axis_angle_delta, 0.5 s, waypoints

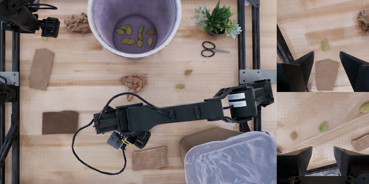R -139 33 67, -39 24 -89, -54 -84 1, 43. L 220 322 54, -7 1 -100, -16 -99 0, 49. Camera -12 -25 856, 2 -1 -100, -1 -100 1

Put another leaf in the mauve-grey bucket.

right position: 0.2 -0.4 -5.6; rotation: -0.47 -0.88 0.11 0.2; gripper: 4.3
left position: -0.3 0.3 -3.9; rotation: -0.54 -0.84 -0.02 0.5; gripper: 4.4
